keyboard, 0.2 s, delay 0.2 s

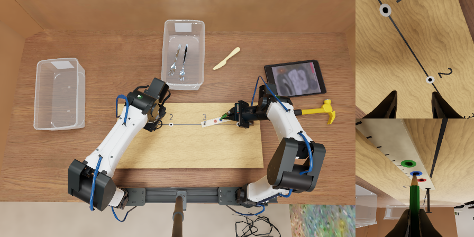R 185 839 179, -72 69 4, -5 0 -100, 10. L -106 790 156, 1 100 0, 52 0 86, 35. Camera 919, -2 98 20, 100 2 0

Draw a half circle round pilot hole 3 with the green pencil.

R> r9 s1 i1 l1 x10 L> x1
